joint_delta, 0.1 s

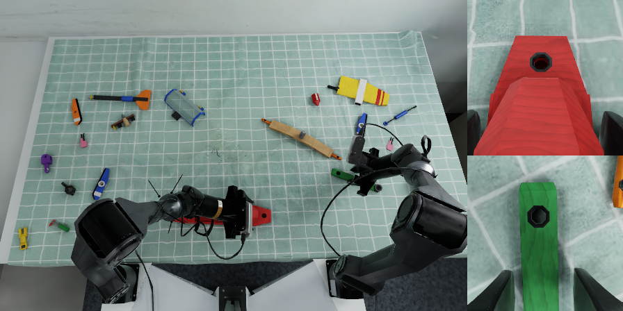R joints -27 102 -49 22 44 -109, 279 -369 21, 12 23 -97, 92 -40 2, 35. L joints -47 107 -41 79 -31 -42, 165 -49 15, -4 -68 -73, -100 6 0, 72. Camera 6 0 928, 36 -1 -93, -2 -100 0

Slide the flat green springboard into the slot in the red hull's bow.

R501512496499502500500 L500500500500501500499
